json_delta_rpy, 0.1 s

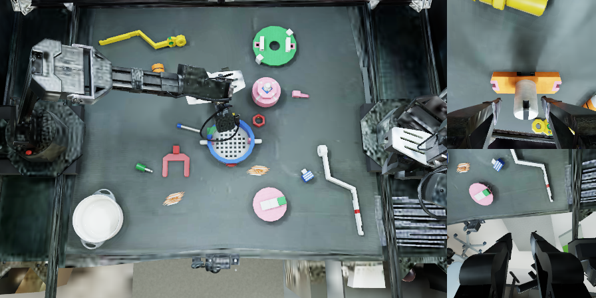R -136 -334 270, -27 26 -93, -29 -94 -18, 21. L 161 33 47, 47 14 -87, -31 95 -2, 47. Camera -264 -1 990, 24 0 -97, -1 -100 0

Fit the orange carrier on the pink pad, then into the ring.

{"right": {"position": {"x": 0.5, "y": 0.2, "z": 0.0}, "rotation": {"roll": -0.1, "pitch": 0.0, "yaw": 0.0}, "grip": 0.31}, "left": {"position": {"x": -0.4, "y": -0.3, "z": 0.3}, "rotation": {"roll": -0.1, "pitch": 0.1, "yaw": 0.0}}}
